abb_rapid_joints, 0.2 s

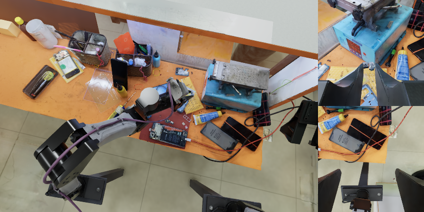R joints -12 84 111 -86 -6 -9, 275 -356 326, 51 0 -86, -1 -100 0, 87. L joints -38 117 63 50 20 2, 406 -83 144, 52 -85 -7, -85 -52 -1, 17. Camera 154 1 774, 28 4 -96, 15 -99 0
T_ROB_R: MoveAbsJ [-11.5,84.3,111.0,-86.4,-5.6,-9.4], vmax, fine, tool0;
T_ROB_R: g_MoveTo 87.0;
T_ROB_L: MoveAbsJ [-38.3,117.2,62.7,50.1,20.0,2.2], vmax, fine, tool0;
T_ROB_L: g_MoveTo 17.5;

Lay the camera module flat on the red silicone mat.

T_ROB_L: MoveAbsJ [-37.6,114.7,51.1,54.0,17.9,4.2], vmax, fine, tool0;
T_ROB_L: g_MoveTo 10.6;
